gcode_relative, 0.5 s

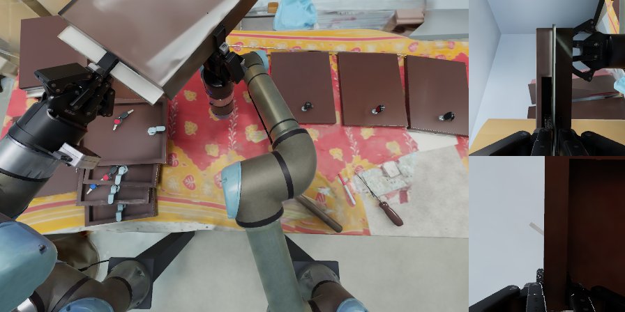R 601 8 445, 1 -1 100, 58 82 0, 23. L 535 182 445, 82 -57 4, 4 -2 -100, 5. Camera 325 -34 730, 19 0 -98, 2 -100 0

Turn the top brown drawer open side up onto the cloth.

T1 G91 G1 X1.0 Y-0.2 Z-0.2 A0.0 B0.2 C0.0 S0.0
T2 G91 G1 X-0.1 Y-0.3 Z0.0 A0.0 B0.0 C0.0 S0.0
